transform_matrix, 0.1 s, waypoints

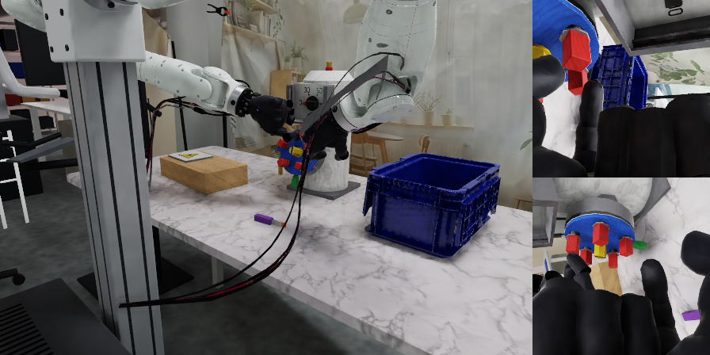R 425 -198 172, 57 4 -82, 6 -100 0, 23, tips -14 -141 196, -3 -165 189, -30 -138 94, -13 -136 83, 2 -128 80. L 481 -34 202, 80 1 -60, 8 -99 9, 25, tips -32 150 185, -21 172 181, -29 139 86, -18 136 76, 1 130 70. Camera -291 -662 371, 70 65 -29, 68 -73 0
right matrix: 0.817 0.062 0.574 0.425 0.050 -0.998 0.036 -0.198 0.575 0.000 -0.818 0.172; gripper: 0.023; thumb: -0.014 -0.141 0.196; index: -0.003 -0.165 0.189; middle: -0.030 -0.138 0.094; ring: -0.013 -0.136 0.083; little: 0.002 -0.128 0.080
left matrix: 0.591 0.084 0.803 0.481 0.125 -0.992 0.012 -0.034 0.797 0.093 -0.596 0.202; gripper: 0.025; thumb: -0.032 0.150 0.185; index: -0.021 0.172 0.181; middle: -0.029 0.139 0.086; ring: -0.018 0.136 0.076; little: 0.001 0.130 0.070

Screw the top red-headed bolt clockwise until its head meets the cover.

right matrix: 0.815 0.069 0.575 0.426 0.059 -0.998 0.036 -0.198 0.576 0.005 -0.817 0.173; gripper: 0.026; thumb: -0.013 -0.141 0.195; index: -0.003 -0.164 0.188
left matrix: 0.591 0.084 0.802 0.497 0.122 -0.992 0.014 -0.035 0.797 0.090 -0.597 0.197; gripper: 0.029; thumb: -0.031 0.151 0.184; index: -0.021 0.171 0.180
